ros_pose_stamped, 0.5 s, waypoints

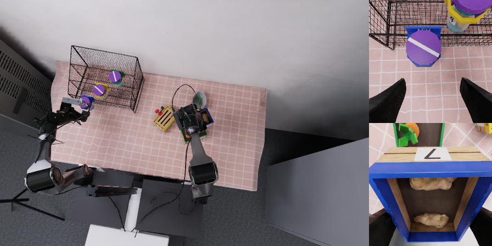R 340 -239 162, 21 -27 -94, 85 53 4, 84. L 294 360 164, 49 -3 -87, -6 -100 0, 75. Camera -6 -209 1212, 29 4 -96, 14 -99 1
right_pose: {position: {x: 0.3402, y: -0.2393, z: 0.1624}, orientation: {x: 0.479, y: 0.861, z: -0.065, w: 0.160}}
right_gripper: {position: 0.0839}
left_pose: {position: {x: 0.2944, y: 0.3603, z: 0.1641}, orientation: {x: 0.966, y: -0.030, z: 0.255, w: 0.009}}
left_gripper: {position: 0.0751}

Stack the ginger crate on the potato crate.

right_pose: {position: {x: 0.2856, y: -0.0991, z: 0.1486}, orientation: {x: 0.297, y: 0.935, z: -0.048, w: 0.187}}
right_gripper: {position: 0.0425}
left_pose: {position: {x: 0.2942, y: 0.3606, z: 0.1646}, orientation: {x: 0.966, y: -0.030, z: 0.256, w: 0.009}}
left_gripper: {position: 0.0756}
